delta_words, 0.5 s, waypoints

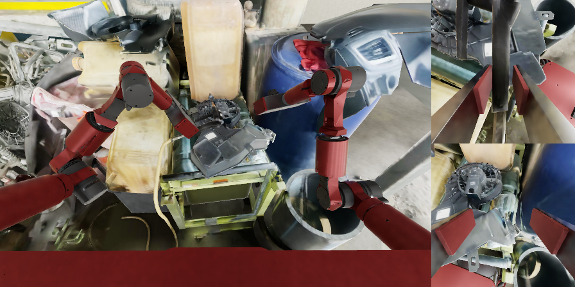R 190 454 569, -19 76 62, 95 0 30, 73. L -78 475 481, 42 88 23, 49 0 -87, 24. Base. Head 0 49. Camera 1294, -1 75 66, 100 1 0

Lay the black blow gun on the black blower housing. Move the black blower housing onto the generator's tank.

R right 88 up 14 near 40 tipaway 0 close 1 L right 60 down 41 away 1 tipnear 1 close 24 B500500497 E500499
